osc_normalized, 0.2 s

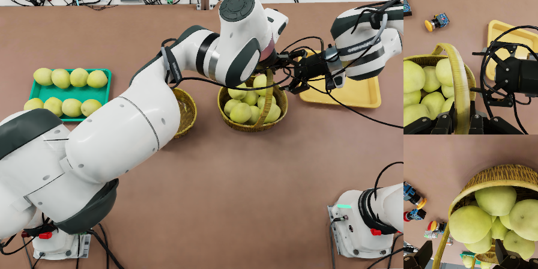R 462 -261 152, 12 70 -70, -99 4 -13, 88. L 406 -193 272, 19 -42 -89, -4 -91 42, 21. Camera -53 20 938, 35 1 -94, -1 -100 -1

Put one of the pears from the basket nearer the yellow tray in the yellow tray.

[-0.008, 0.048, -0.069, 0.008, -0.010, 0.093, -1.00, -0.001, -0.002, 0.005, -0.003, -0.001, 0.004, 1.00]
